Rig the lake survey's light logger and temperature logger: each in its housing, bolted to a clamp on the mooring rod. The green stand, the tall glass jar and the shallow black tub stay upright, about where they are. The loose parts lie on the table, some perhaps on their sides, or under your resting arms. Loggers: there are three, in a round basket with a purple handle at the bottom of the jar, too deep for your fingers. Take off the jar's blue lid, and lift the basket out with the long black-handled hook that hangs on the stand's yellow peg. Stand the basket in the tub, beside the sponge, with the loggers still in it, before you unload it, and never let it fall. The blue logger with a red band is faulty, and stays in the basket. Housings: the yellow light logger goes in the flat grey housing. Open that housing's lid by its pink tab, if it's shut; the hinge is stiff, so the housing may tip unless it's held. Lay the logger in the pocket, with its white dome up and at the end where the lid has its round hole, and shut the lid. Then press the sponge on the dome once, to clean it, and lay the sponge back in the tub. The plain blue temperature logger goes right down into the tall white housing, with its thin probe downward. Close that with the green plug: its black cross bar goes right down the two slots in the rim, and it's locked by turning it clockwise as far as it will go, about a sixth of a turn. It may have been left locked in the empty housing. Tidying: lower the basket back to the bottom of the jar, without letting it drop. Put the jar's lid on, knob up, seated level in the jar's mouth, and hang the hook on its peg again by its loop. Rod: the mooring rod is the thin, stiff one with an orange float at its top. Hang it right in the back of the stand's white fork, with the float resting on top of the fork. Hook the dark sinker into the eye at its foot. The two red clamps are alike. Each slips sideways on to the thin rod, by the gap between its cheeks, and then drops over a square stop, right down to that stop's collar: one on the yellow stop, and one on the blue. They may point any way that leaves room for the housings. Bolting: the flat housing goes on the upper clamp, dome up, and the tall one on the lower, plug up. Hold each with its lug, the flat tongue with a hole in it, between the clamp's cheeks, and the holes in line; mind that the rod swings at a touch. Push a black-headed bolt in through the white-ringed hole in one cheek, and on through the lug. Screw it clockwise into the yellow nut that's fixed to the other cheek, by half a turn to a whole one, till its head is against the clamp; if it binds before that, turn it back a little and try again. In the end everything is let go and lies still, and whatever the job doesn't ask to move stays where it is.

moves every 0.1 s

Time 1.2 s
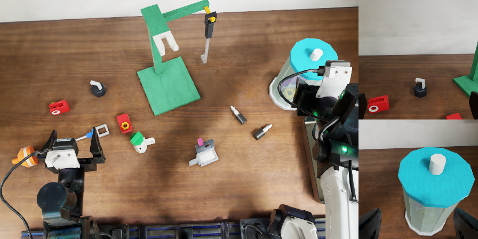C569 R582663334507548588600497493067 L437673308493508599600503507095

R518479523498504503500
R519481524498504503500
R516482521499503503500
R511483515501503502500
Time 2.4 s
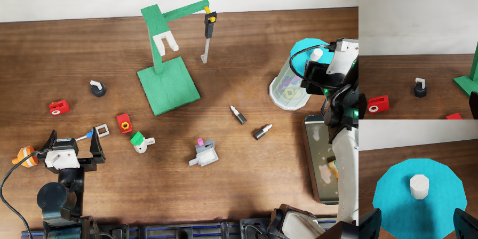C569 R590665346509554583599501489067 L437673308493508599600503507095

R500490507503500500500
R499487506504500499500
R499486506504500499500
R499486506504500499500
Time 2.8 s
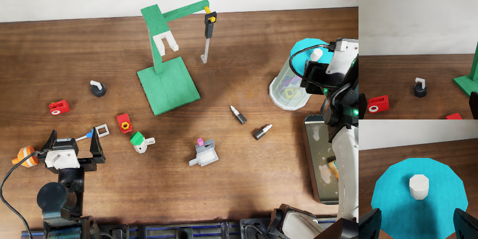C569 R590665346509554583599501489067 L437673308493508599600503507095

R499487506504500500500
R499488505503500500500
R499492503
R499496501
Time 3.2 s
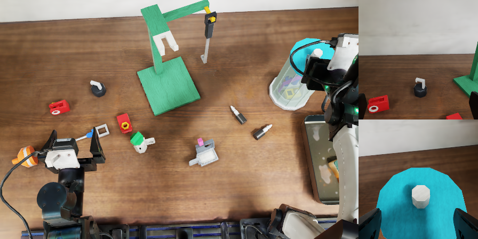C569 R589662347509552585599501489067 L437673308493508599600503507095

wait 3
R500504500
R500508500499500500500
R501519505497501501500
R502527508496501501500
R503530507494501501500
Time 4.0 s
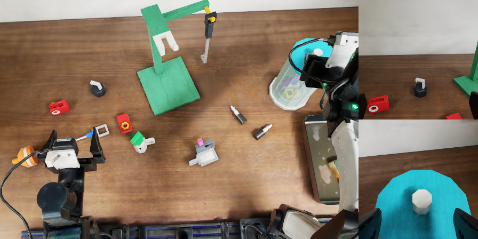C569 R590665350508552585599502489067 L437673308493508599600503507095

R503522507497501500500
R503512509
R503507510501501499500
R503505508
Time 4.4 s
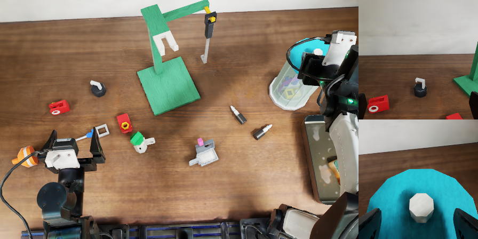C569 R590668354508553584599502489067 L437673308493508599600503507095

R503502508
R503503507
R503502508502501499500
R503503508
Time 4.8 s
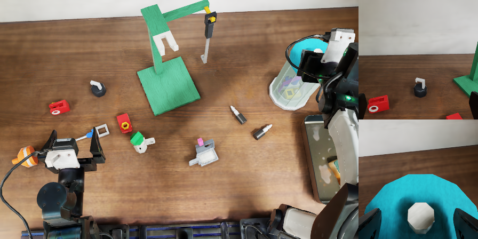C569 R591669356509552585599501489067 L437673308493508599600503507095

R503504508
R503505505
R502502503
R502498501
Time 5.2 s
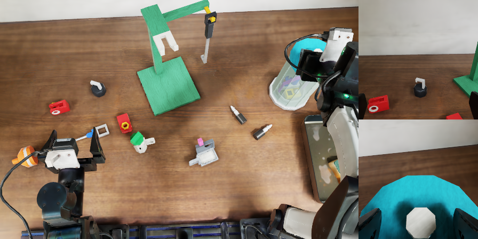C569 R591670358509552585599501489067 L437673308493508599600503507095

R502497501
R502498501
R503498501
R502499500
hold
R501500500500500500460
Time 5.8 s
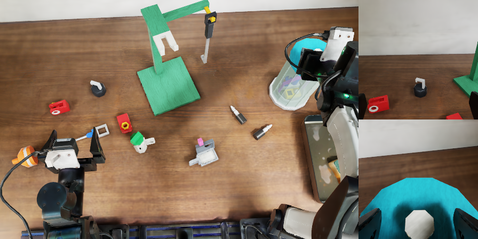C569 R591670358509551585599501489057 L437673308493508599600503507095

R501500500500500500460
R501500500500500500460
R501500500500500500473
R500500500500500500480
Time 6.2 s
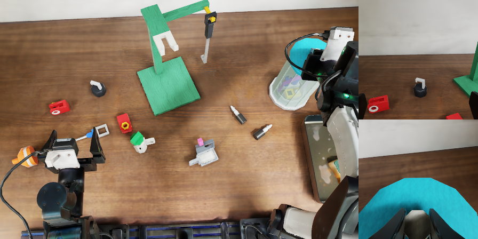C569 R591670358509551585599501489022 L437673308493508599600503507095

R500500500500500500480
R500500500500500500480
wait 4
R500495498501500500490
R500489497502500499490
R501478498504500499490
R501467499505500498490
R501459499505500498490
R501455497505500498490
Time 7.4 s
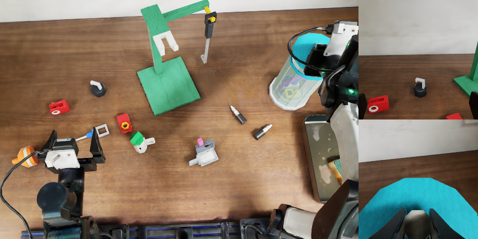C569 R591664359510551586599501489022 L437673308493508599600503507095

R487462491503499500490
R473470486501497503490
R462476484500496505490
R458481487500495505490
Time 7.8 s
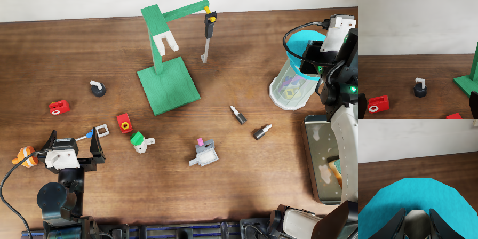C569 R583658356504553585600504493022 L437673308493508599600503507095

R457486489500496505490
R457490490499496505490
R472491492500498504490
R476496500501499503490
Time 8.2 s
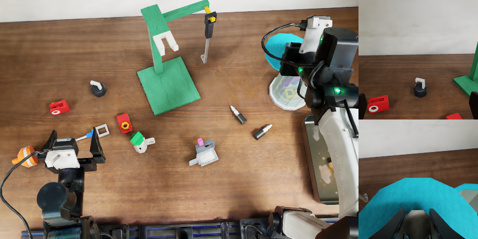C569 R570658354497556583600508499022 L437673308493508599600503507095

R475502508502498502490
R467509513502496502490
R476514510
R482527511497499500490
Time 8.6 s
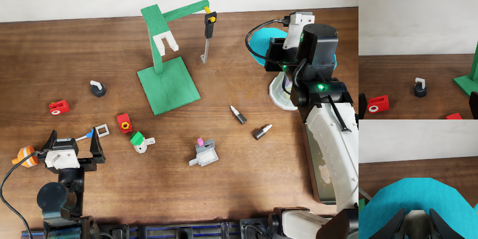C569 R560658359492552585599510504022 L437673308493508599600503507095

R485533515498500498490
R483543517497500497490
R489542508494500497490
R493545505494501497490
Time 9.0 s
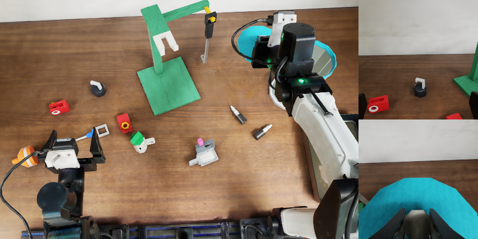C569 R556665366492551585600508505022 L437673308493508599600503507095

R495544506496502496490
R493554508495502495490
R495549502493502496490
R498549499494503496490
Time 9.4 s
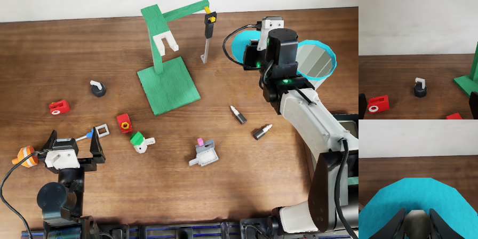C569 R553676370494552585600505504022 L437673308493508599600503507095

R500547500497503496490
R499556500496504496490
R500551495493503496490
R501550493494505497490
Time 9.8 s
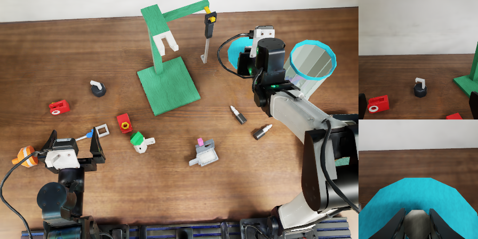C569 R553687373498552586600502501022 L437673308493508599600503507095

R503546494497506498490
R503556493496507498490
R504552489494506498490
R505549489495507498490
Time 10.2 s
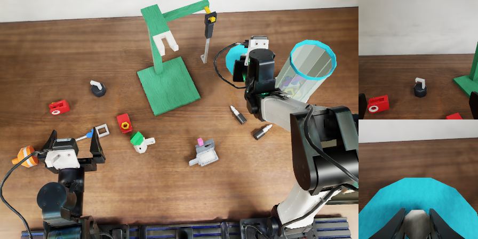C569 R553699374503550586600501496022 L437673308493508599600503507095

R506542490498507499490
R506545489497508500490
R505544486495507499490
R504537487495505499490
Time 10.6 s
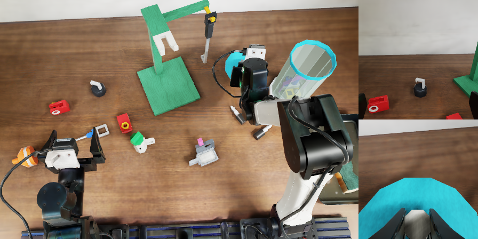C569 R554708375508549587599501490022 L437673308493508599600503507095

R503530488496503499490
R503527489496502499490
R502526488495501499490
R502525488495501499490
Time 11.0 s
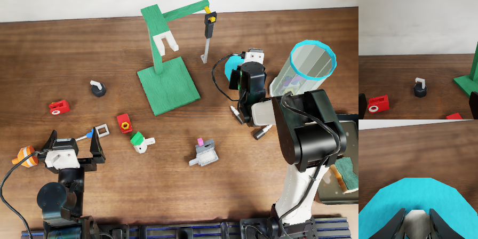C569 R554713375510549587599501488022 L437673308493508599600503507095

R502521488496501499490
R502522488496501499490
R502522487496501499490
R502523487495500499490
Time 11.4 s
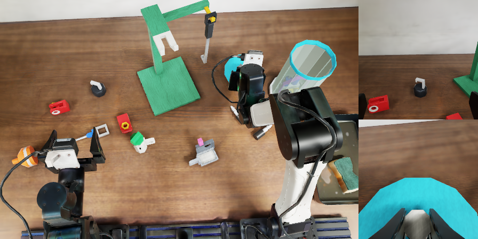C569 R554715375510548587599501488022 L437673308493508599600503507095

R502520487495500499490
R501516488496500499490
R501514488496500499490
R502515487496500499490
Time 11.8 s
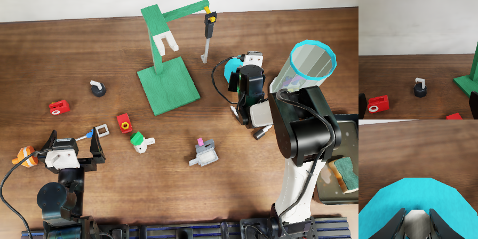C569 R554716375510548587599501488022 L437673308493508599600503507095

R501515487495500499490
R501515487495500499490
R501511491496500499490
R500508494
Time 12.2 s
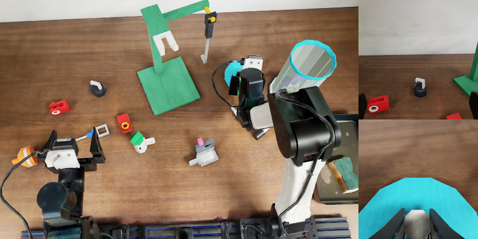C569 R555718372510551586599501488022 L437673308493508599600503507095

R500505497
R500502498
hold
R500501499500500500520
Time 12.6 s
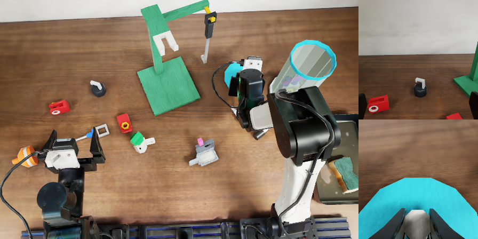C569 R555719372510552585599500488023 L437673308493508599600503507095

R500501499500500500520
R500501499500500500516
hold
hold
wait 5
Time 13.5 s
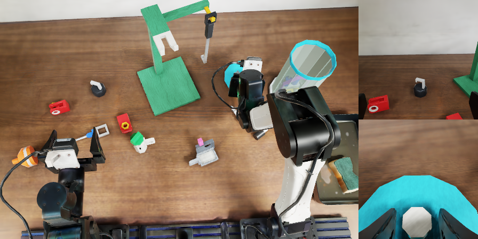C569 R555720371510552585599500488040 L437673308493508599600503507095

R500493501501500500521
R499487501502500501521
R498480492503500501510
R497473484503500501500
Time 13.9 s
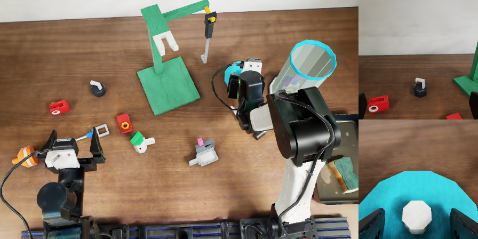C569 R554720369510553584599500489060 L437673308493508599600503507095

R496463479504501501500
R496456479506501502500
R490445479508496502500
R485437478508492503500
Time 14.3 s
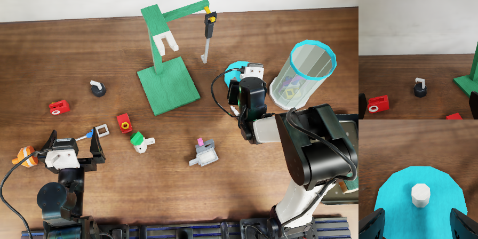C569 R552710360508552585600500490060 L437673308493508599600503507095

R479428482510487503500
R474425484510483503500
R470428490510480502500
R467430494511477501500
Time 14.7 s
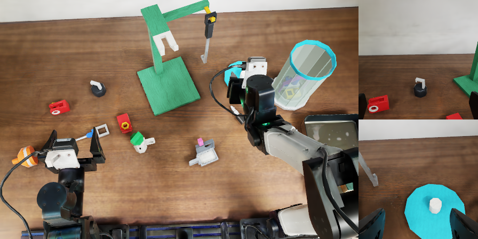C569 R546691355495546588600504504060 L437673308493508599600503507095

R462429509514476501500
R456421522517475501500
R466437519514481501500
R470452518512484500500
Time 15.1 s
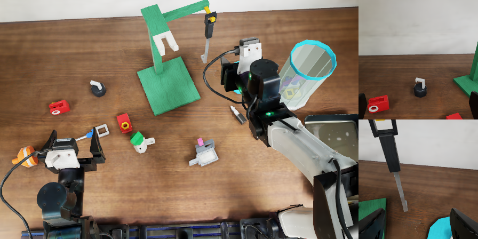C569 R536674360478536591597504522060 L437673308493508599600503507095

R474467517508486499500
R475469520508488499500
R477470518508489499500
R482474513507491500500
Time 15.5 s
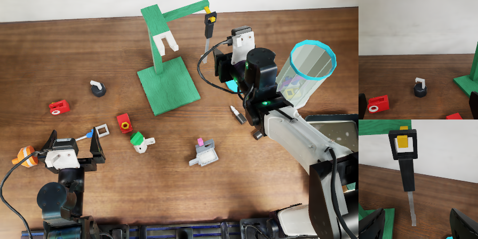C569 R531670366470533590595502531060 L437673308493508599600503507095

R486479513507493500500
R488483513506495500500
R490486513505496500500
R491486512504497500500
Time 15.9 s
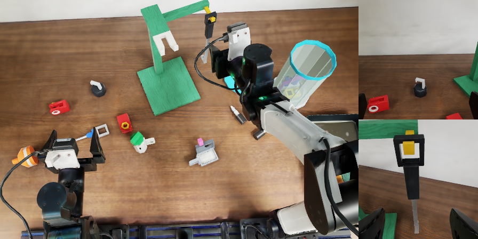C569 R529671369468532589594502533060 L437673308493508599600503507095

R492484511505497500500
R492483511505497500500
R492484512505497500500
R493483510505497500500
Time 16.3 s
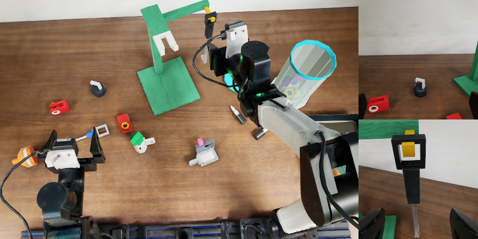C569 R528672371468532589594502533060 L437673308493508599600503507095

R494482507505497500500
R494481505505497500500
R495480505505497500500
R495480505505497500500
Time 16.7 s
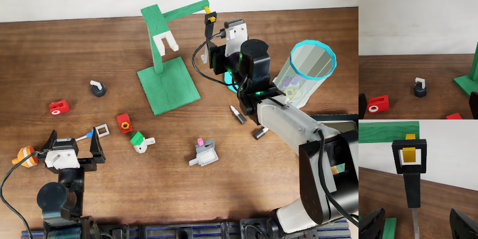C569 R527670372467530590594502534060 L437673308493508599600503507095

R496485503504498500500
R497492501
R499495500
R499496500
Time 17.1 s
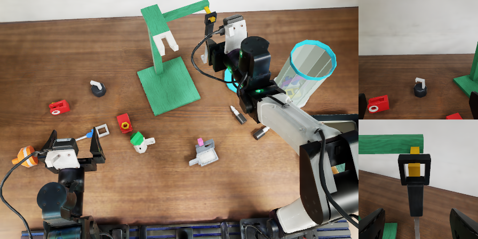C569 R526668373466528590594501535060 L437673308493508599600503507095

R500497500
R500498500
R500498500
R500498500
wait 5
R497506507500499500500
R494512512499499500500
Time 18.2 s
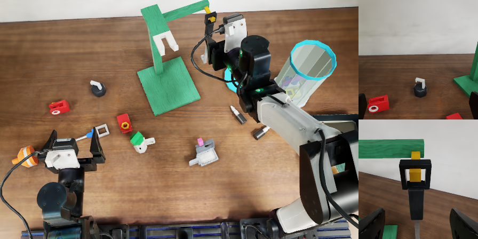C569 R526667374465526590593500536060 L437673308493508599600503507095

R493519515
R493522515497499499500
R493516514
R494508513500500500500
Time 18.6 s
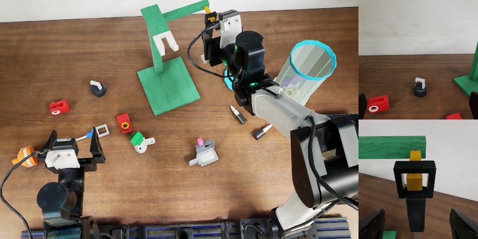C569 R524670379465527590593501536060 L437673308493508599600503507095

R496506509
R497511508
R497514508
R497514509
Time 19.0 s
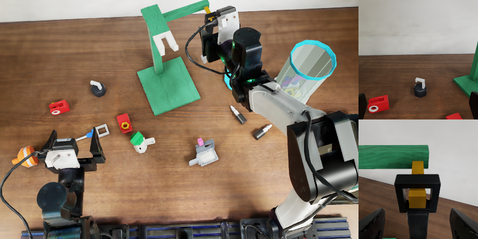C569 R522669381464525590593500537060 L437673308493508599600503507095

R496513509
R497513509
R498512506
R500512503
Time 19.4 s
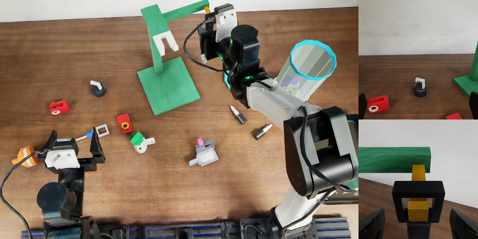C569 R521670383464525590593500537060 L437673308493508599600503507095

R500512502
R500512502
R500512502
R500512502
R500510501
